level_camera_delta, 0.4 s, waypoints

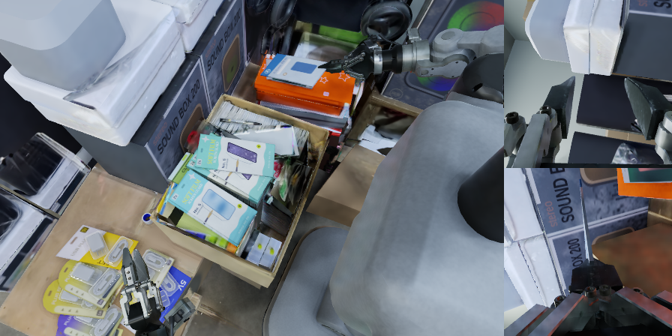R 179 636 598, -95 29 12, 27 95 -16, 3. L -214 582 110, -34 -13 93, 3 99 15, 45. Camera 955, 0 90 44, 100 0 0

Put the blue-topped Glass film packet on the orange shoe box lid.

R565529551497516495497 L500500500500500500501
